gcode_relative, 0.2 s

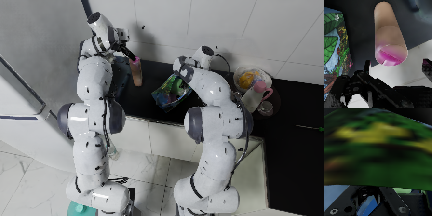R 672 -149 117, 16 29 -94, -97 24 -9, 47. L 747 167 273, 29 -28 -91, 71 71 0, 82. Camera -121 -50 1087, 53 2 -85, 2 -100 -1

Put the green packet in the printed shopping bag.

T1 G91 G1 X0.3 Y-0.2 Z-0.1 A0.0 B0.0 C0.0 S64.2
T2 G91 G1 X0.6 Y-0.9 Z-4.8 A-0.1 B0.0 C0.0 S87.5
